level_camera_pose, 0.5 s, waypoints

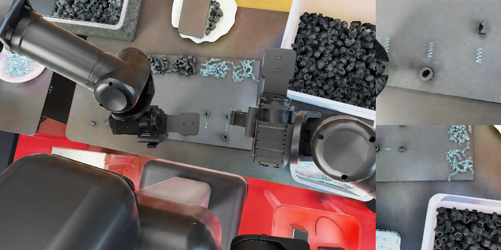R 61 670 80, 2 98 20, 99 0 -13, 94. L -203 818 70, -1 100 0, -3 0 -100, 15. Camera 850, -16 98 10, 99 16 0
R515667270502598520599500487094 L449704267499600500497500400015

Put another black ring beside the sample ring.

R515667270502598520599501487094 L449706267499600500497500400007
